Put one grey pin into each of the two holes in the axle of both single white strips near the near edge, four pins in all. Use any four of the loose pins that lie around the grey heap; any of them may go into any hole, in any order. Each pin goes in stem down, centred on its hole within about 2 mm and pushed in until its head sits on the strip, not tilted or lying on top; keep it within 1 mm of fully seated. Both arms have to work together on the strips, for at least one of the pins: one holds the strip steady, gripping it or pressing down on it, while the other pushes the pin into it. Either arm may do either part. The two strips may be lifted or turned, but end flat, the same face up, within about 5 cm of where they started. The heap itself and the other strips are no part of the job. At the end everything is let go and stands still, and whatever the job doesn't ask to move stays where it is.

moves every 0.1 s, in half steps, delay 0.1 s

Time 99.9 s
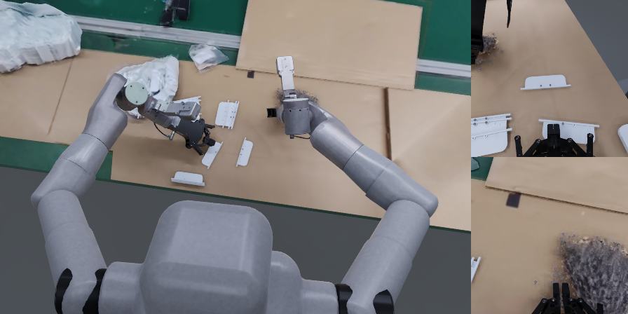C570 R530792390495587550600500510004e589723302 L484791363578556473468500405000e403734310

R446504455
R443520453
R466524468
R484518486
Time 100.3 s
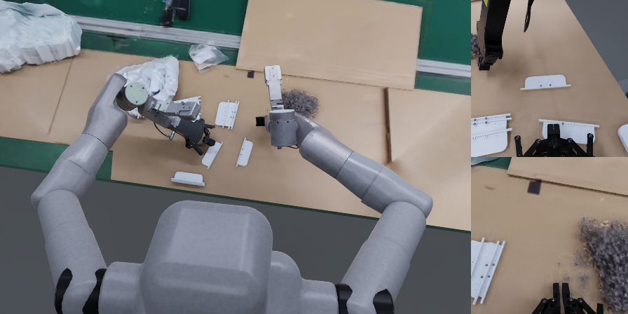C570 R522793382495587550599500511004e588725302 L484791363578556473468500405000e403734310

R498510498
R498510498
R498508498
R498506498
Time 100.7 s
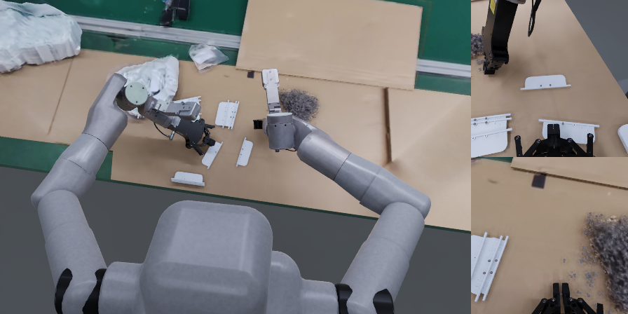C570 R522794382495587550599500510004e587726301 L484791363578556473468500405000e403734310

R498504498
R498504498
hold
hold
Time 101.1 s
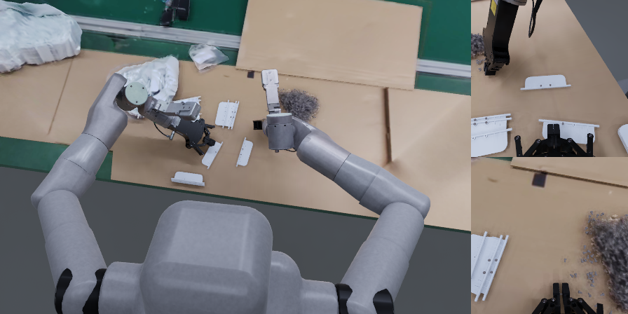C570 R521795382495587550599500510004e587726301 L484791363578556473468500405000e403734310

hold
hold
R500498500500500500507 L496494501
R500496500500500500507 L492488503
R500492500500500500505 L483486506
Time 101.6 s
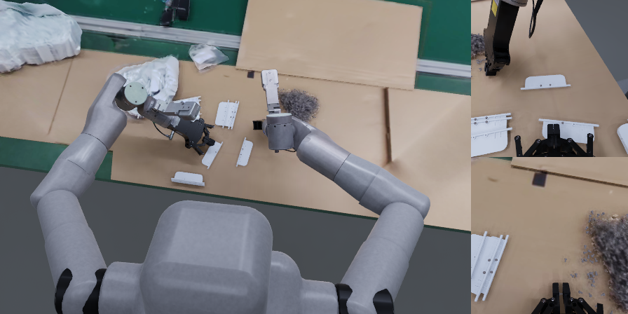C570 R521795382495587549599500510009e587726302 L483789363579556474468500405000e402733310

R500486500 L477488509e485468512
R498486502496484499500 L477496509
R499490504492468497500 L481506509
R507492507487454496500 L492504503
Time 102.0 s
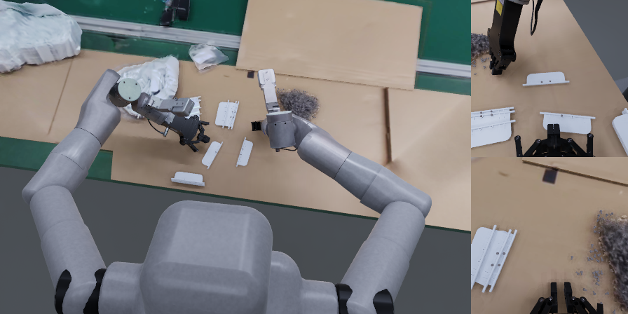C570 R519794381490588546598501520010e587724302 L480788364579556473468501405000e400729311

R507492507485442492500 Le497480510
R512490513486442488500 Le496476513
R508490511486442488500 L494504501
R501490510488440485500
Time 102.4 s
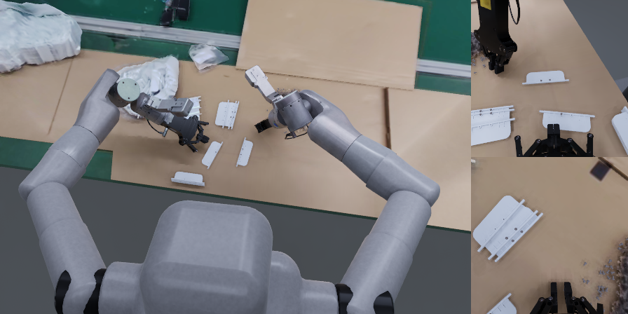C570 R519794380478594525578502563010e586713309 L479788364578556473467500405000e400727313

R503490508488436483500e451406553
R503488510489432479500e436406551 Le499480510
R507488509493430477500e425422544 Le497478510
R505488509497434476500 L494502503
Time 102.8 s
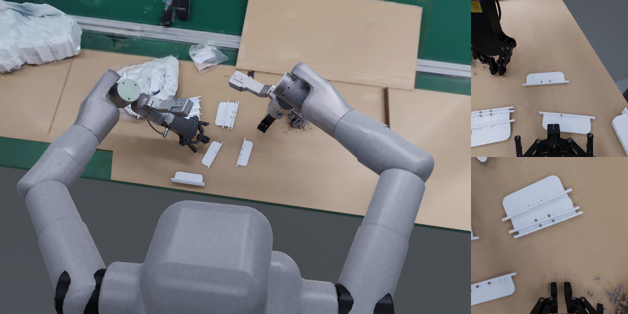C570 R519795379479597508547502588010e577701316 L480789364579556473467500405000e399725313

R503490510499438478500 L501498504
R499494506500446482500
R499496504500456484500
R499498504500470488500 Le500476512
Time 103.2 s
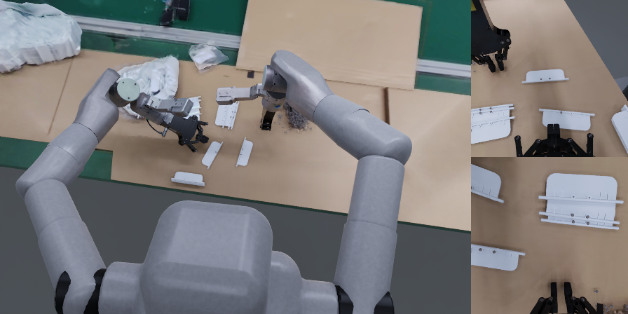C570 R519794379492600500505501600010e565693321 L479789364578556473468500405000e399724314

R499498504503480492500e488504502 Le500474512
R501498504502490498500e500506500 L494502501
R494500497
hold
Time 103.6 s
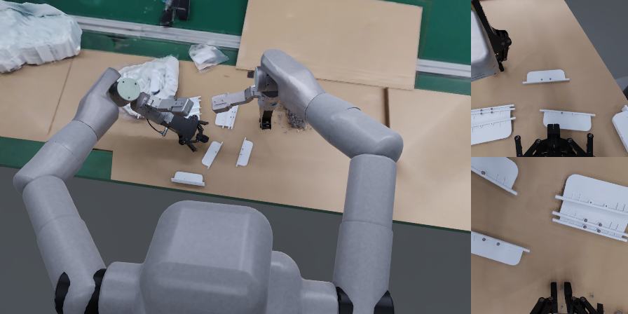C570 R519794380496600500492500600010e562693322 L479788364578556473468501405000e399722315

hold
hold
hold
hold
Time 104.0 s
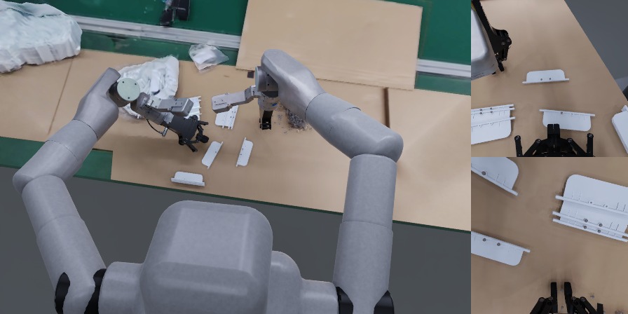C570 R519794380496600500492500600010e562693322 L479788364578556473468500405000e399721315

hold
hold
hold
R500498500500488500500
R500494500500478500500
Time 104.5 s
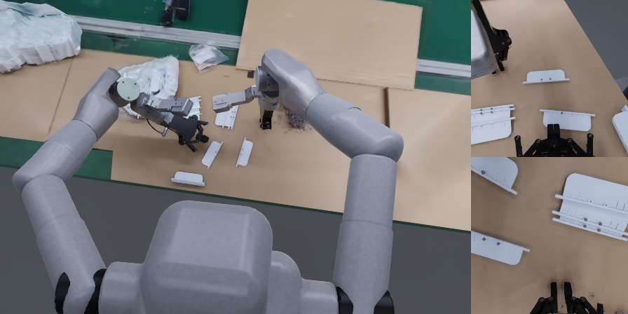C570 R519794379496600499489501599010e562693322 L479788364578556473468500405000e399721315

R500494502502466498500
R498496502502456498500
R496500501500464500500
R498502500500474500500
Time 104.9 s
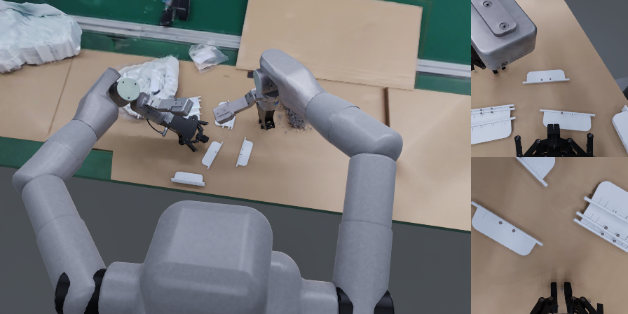C570 R519794379496600498463500593010e561692322 L479788364578556473468500405000e399721315

R500502500502488500500
hold
hold
hold
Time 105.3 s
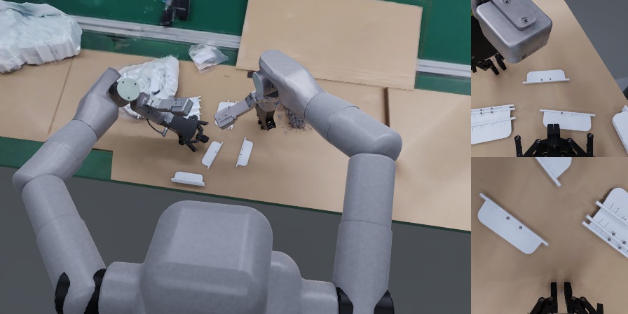C570 R519794379496600498459500591010e561692322 L479788364578556473468500405000e399721315

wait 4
R500502502
R499506504
R498508502
R497510496
R498508498
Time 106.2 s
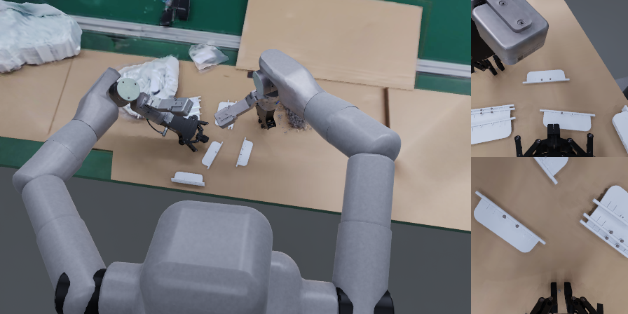C570 R519795380496600499459499591010e560692322 L479788364578556473468500405000e399721315

R498508498
R498508498
R498506498
R498504498
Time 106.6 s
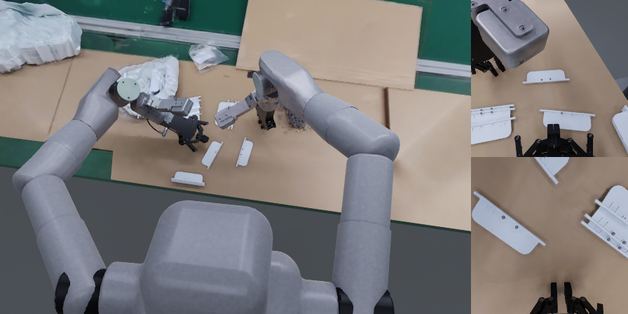C570 R519796380497600499459499591010e560693322 L479788364578556473468500405000e399721315

R498504498
R498504498
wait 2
R500502498500498500495
R500502498500498500495
hold
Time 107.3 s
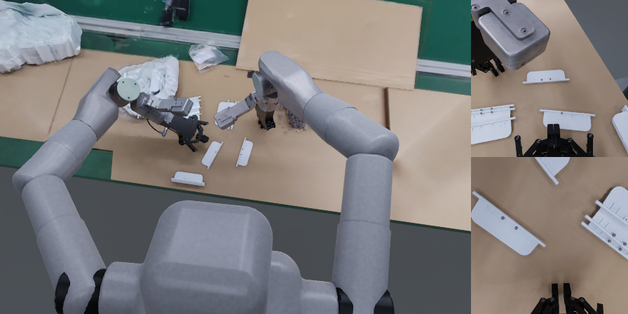C570 R519796380497600499458499591002e560693322 L479788364578556473468500405000e399721315

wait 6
R500502500
R500498500
R500494500
R504480503
R509466507
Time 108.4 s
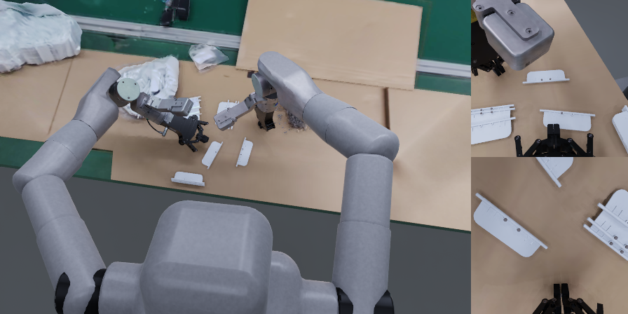C570 R519795379497600499457500590002e560692322 L479788364578556473468500405000e399721315

R511464509
R513468508
R509482505
R503492504
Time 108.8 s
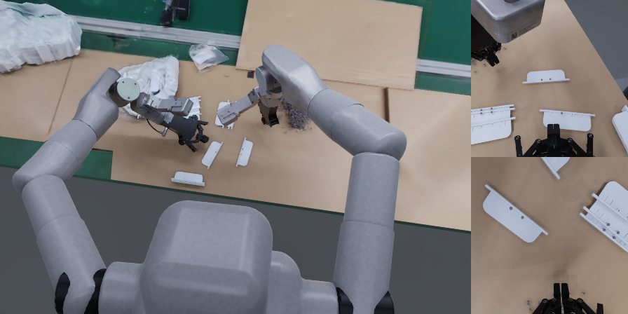C570 R521790381497600499458499591002e562689322 L479788364578556473468500405000e399721315

hold
hold
R494494497497504504500
R487492494495508509500
R483492490494512515500
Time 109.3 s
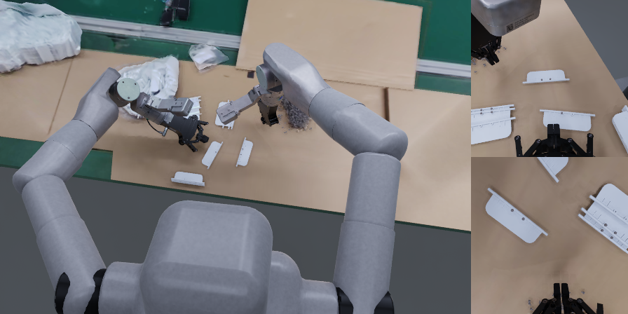C570 R519789380494600497460500591002e563689321 L479788364578556473468500405000e399721315

R476496483491516521500
R469498478489518526500
R466498474490520530500 Le501482508
R464498472492522531500 Le503480510
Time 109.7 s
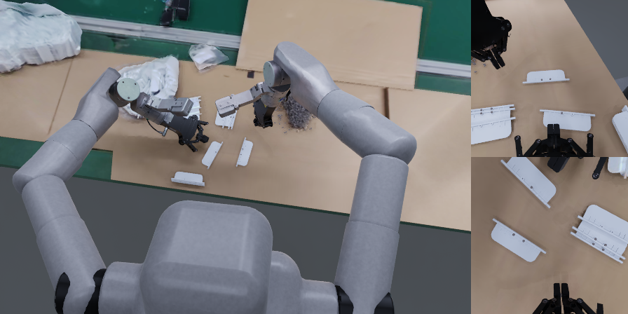C570 R513787376478597493470500595002e568691320 L480788364579556473468500405000e399721315

R466498472492522531500 L494504499
R466500472492522531500
R466502472492522531500
R468504470494520533500
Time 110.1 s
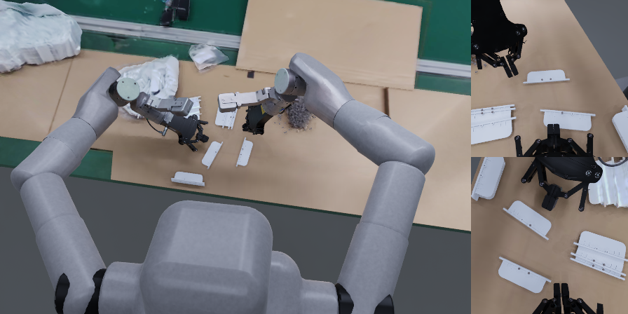C570 R503786371452587495487499599002e579696316 L479789364578556473468500405000e399718316

R468504470494520533500 Le505484509
R468504468496522533500 Le505482509
R466506468498522533500
R467508466498520533500e543558458
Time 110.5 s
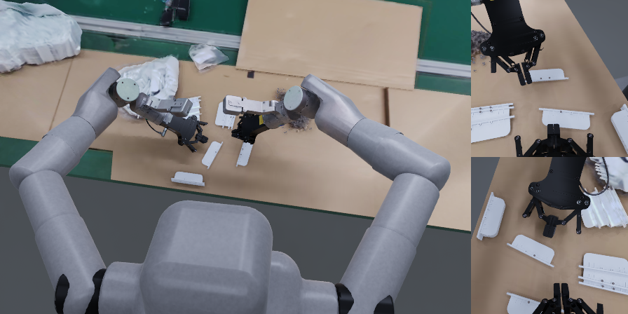C570 R495785366432573503503498600002e588703310 L479789364578556473468500405000e399717317

R467508466498520533500e539560457
R467512464498522533500 L508504497
R467514464500520532500 L514506496
R467516464502520532500 L519514491e511494509
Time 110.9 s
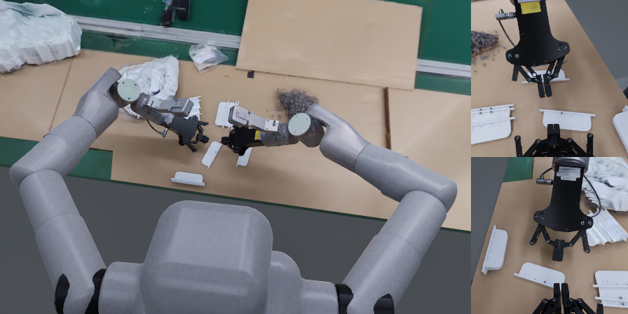C570 R488785361418554516518498598002e594713303 L480789364579556474468501405000e400717317

R469518466504520530500 L521522489e515498510
R473522467503516524500 L515520490
R478522471501512520500 L509514495
R485522480500508514500 L501510496
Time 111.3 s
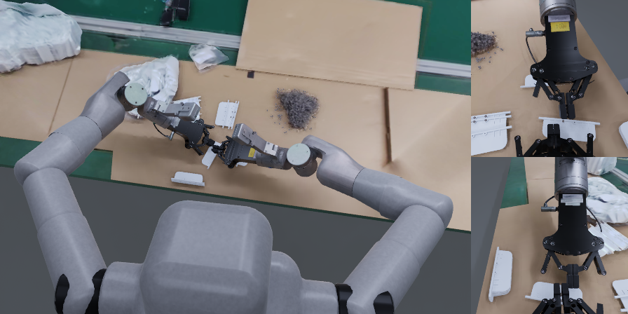C570 R482788356412537528530499595002e595722297 L484792362579556473467501405000e402717318

R490524487501504508500e494532483 L498508498
R497516494e496522488 L498504500
R499508496 L498504500
L496504501
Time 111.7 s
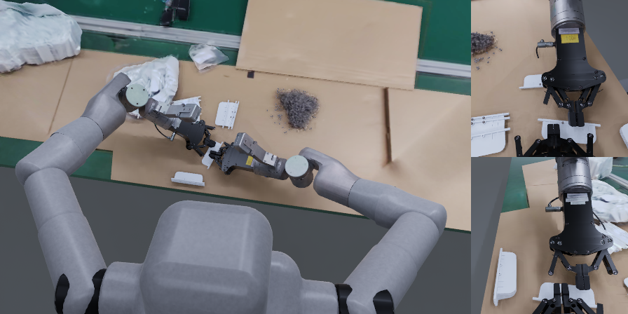C570 R481790354411534530532500595002e594726295 L484792362579556473467501405000e402717318

L496504501
hold
hold
hold
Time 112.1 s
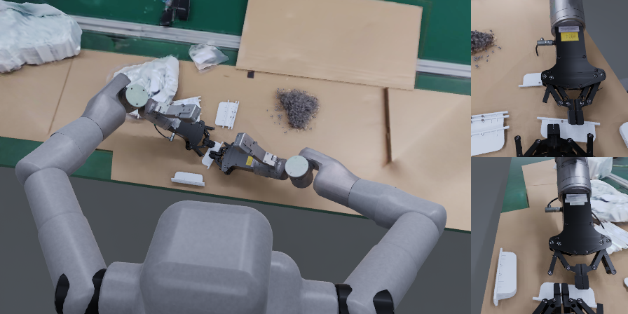C570 R481791355411534530532500595002e594727295 L484793362578556473468500405000e402717318

hold
R500506500 L500502500
R500510500 L500504500
R500510498 L500506500
R500508498 L500508500
R500506498 L500508498
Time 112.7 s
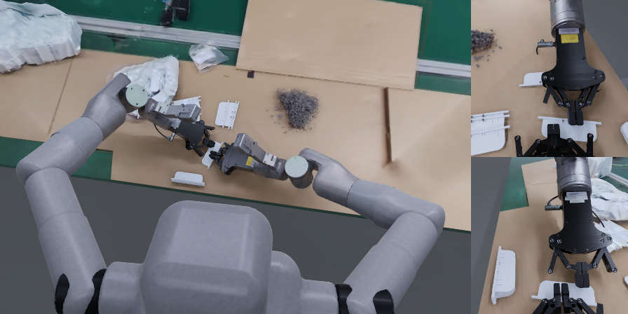C570 R481792355411533530532500595002e594727295 L484793363578556474468501405000e402717318

R500506498 L500508498
R500506498 L500506498
R500506498 L500504498e505492505
R500506498 L499504496e505490507
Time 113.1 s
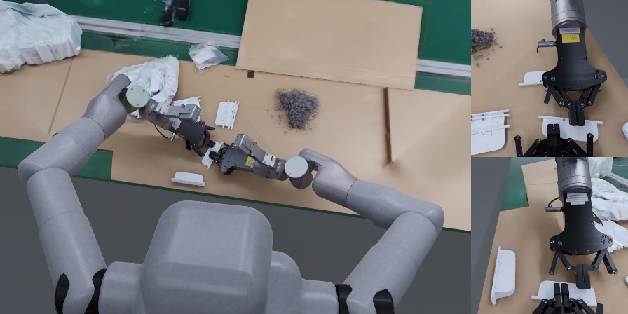C570 R481792355411533530532500595002e593727295 L484794363579555474468500405000e403718319

R500506498 L498504498
R502506498 L498504498
R502506500
R504506499
R504506499
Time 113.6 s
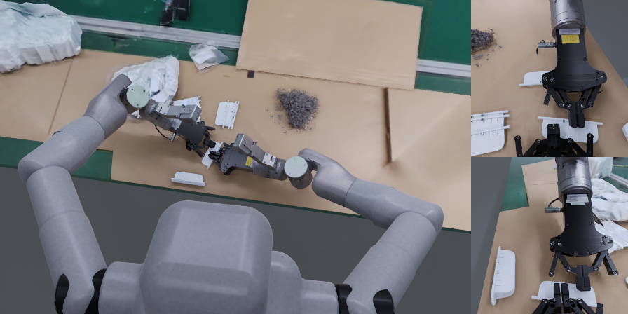C570 R481792355411533530532500595002e593728295 L484794363579556474468501405000e403717319

R504506497
R504506497
R502504498
R502504500 Le507488507
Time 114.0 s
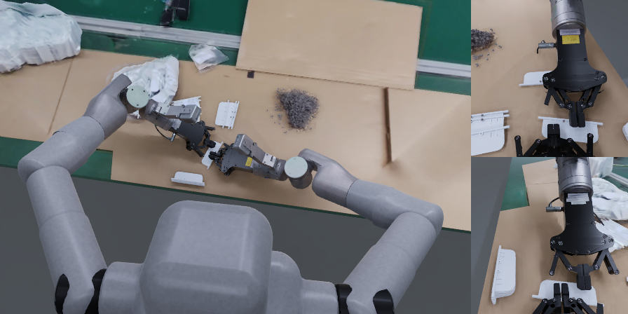C570 R481793354411533530532500595002e593728295 L484794363579556474468501405000e403716319

Le507488507
R502504500
hold
hold
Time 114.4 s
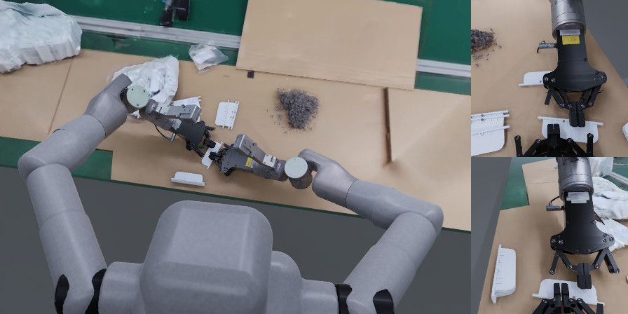C570 R481793354411533530532500595002e593728295 L484794363579556474468501405000e404715320

hold
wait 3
R502502500500502498509
R502500500500502498509
R502500500498500498507
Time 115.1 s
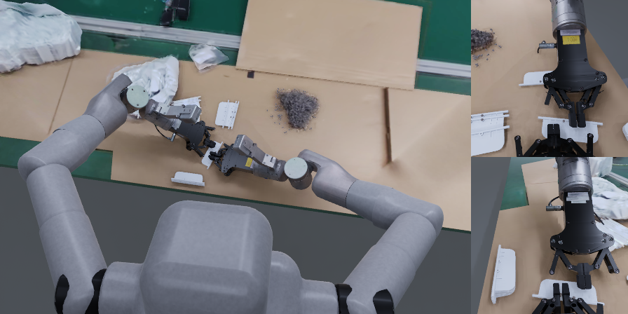C570 R481793354411533531533500595008e593728295 L484794363579556474468501405000e404715320

R502498502
R504494499
R504490499
R501490494
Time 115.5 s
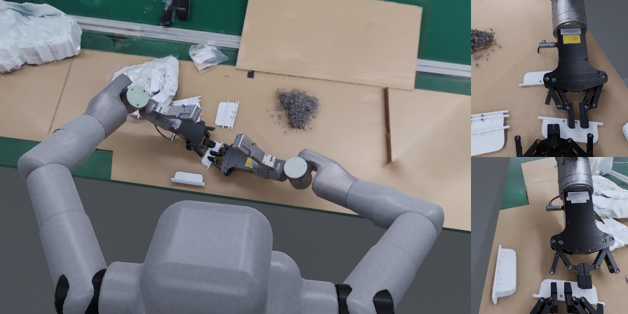C570 R481793354411535530532500595010e594727295 L484794363579556474468501405000e404715320

R497490490
R495492491
R495492493
R495494495
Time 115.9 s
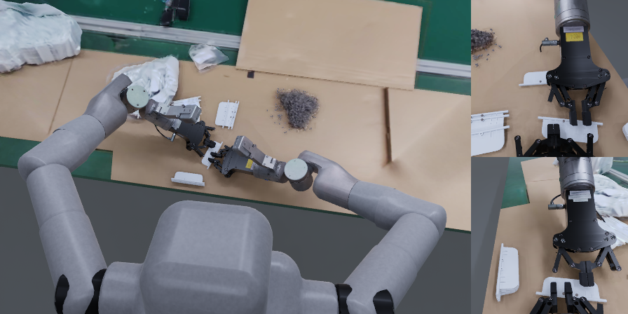C570 R481793353412535531533500594011e595727294 L484794363579556474468501405000e404715320

R495496495
R493498495
R493500495
R495498495
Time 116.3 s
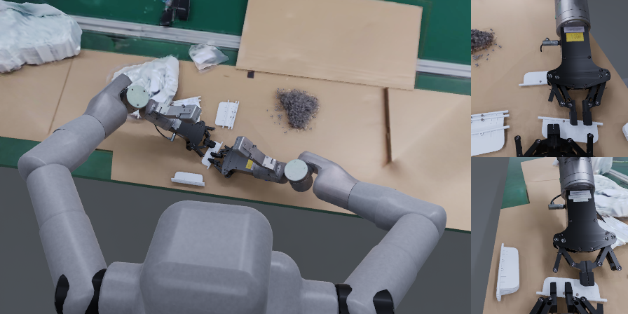C570 R481793353412535531533500594011e595727294 L484794363579556474468501405000e404715320

R495498495
R495498495
R495498495
R495498495
R495498495
R495498495
R496498497
R496498497
R496500497
R497500496
R497498496
R497498496
R497500496
R497500496
R497500496
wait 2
R497498496
R497496496
R497494496
R498490498 L498502500
R498486498 L498500500
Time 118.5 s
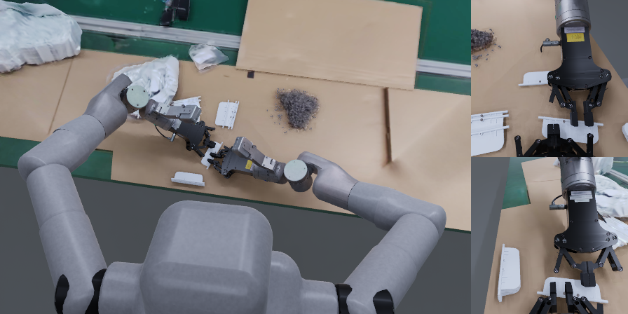C570 R481793352411535531533500594012e595727294 L484794362578556473467501406000e404715320

R498480500
R504468501 L498498502
R512458500 L498496502
R535450505 L498492502
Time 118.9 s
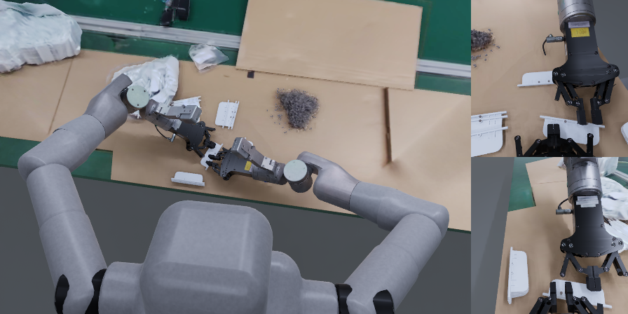C570 R481789349411535528531502595012e597725293 L484794362578556473467500406000e404714320

R551446503 L498490502e501482506
R553454505504504501500 L497476504e497476504
R547464506e534482465 L493462507
R537474507e525490473 L480450515499500496514
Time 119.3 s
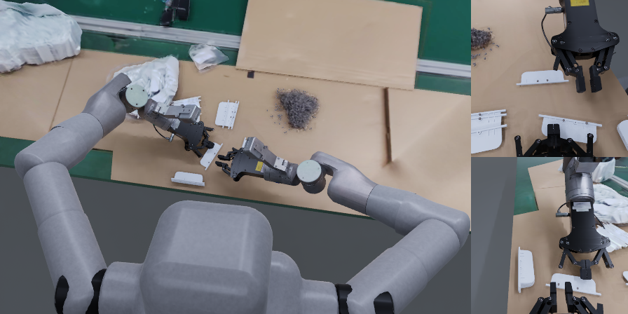C570 R489781347411535528531501595012e604720289 L482792362577557473467499406000e402712320

R529482506 L466446519499498496514
R517490510 L465454523502496498511
R510490513 L468462520
R506490513 L480472513
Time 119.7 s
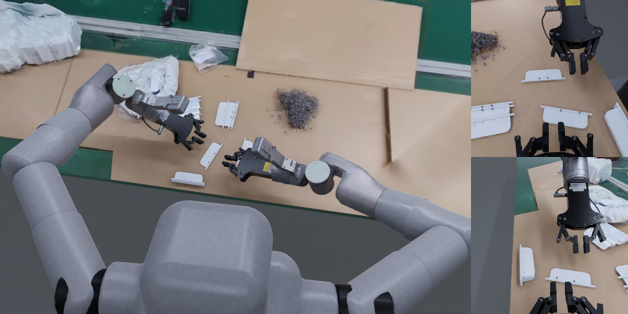C570 R492780346411535529531501595012e606719286 L476785364577557472467499406013e399708319

R506490515 L484480514
R506490515 L493484511
R506492513 L499488508
R506494511 L503488506
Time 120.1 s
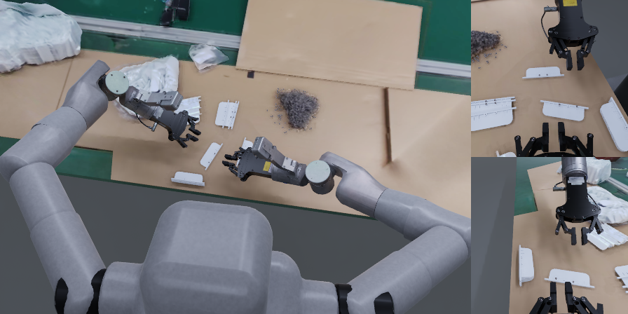C570 R492780347411534529532501595012e606719286 L473783365577557472467499405013e398708319

R503496508 L503490506
R503496506 L503490506
L503490506
L501494504
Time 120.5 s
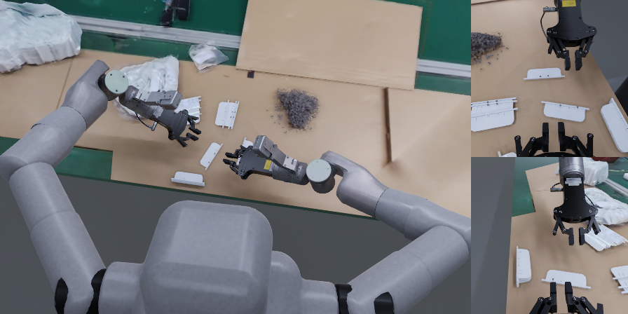C570 R492779348411534530532500595012e606719286 L473782366578556473468499405013e398707319

L500496502
hold
hold
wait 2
R484502498 L506504497500500500487
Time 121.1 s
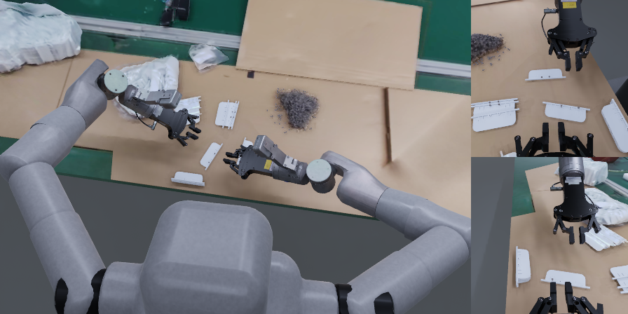C570 R492779348411534530532500595012e606719286 L473782366578556473468500405013e398707319

R469502496 L511508494500500500487
R445518497 L521518489500502500494
R431534499 L528528484
R440546502 L534538481
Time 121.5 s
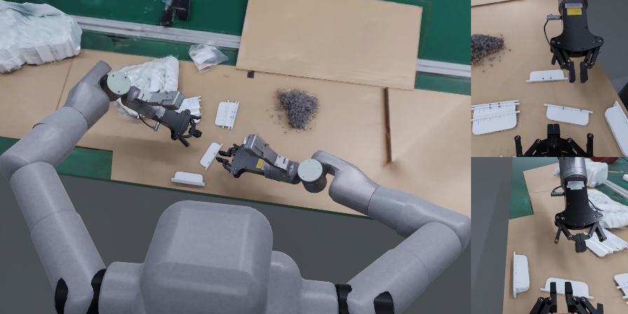C570 R484782350411534532533499594012e602722289 L476784365579556474468501405000e399708319

R454550504 L536540479
R474542503e470536504 L530536480
R485534496e481530494 L524532483
R493520495 L517524488
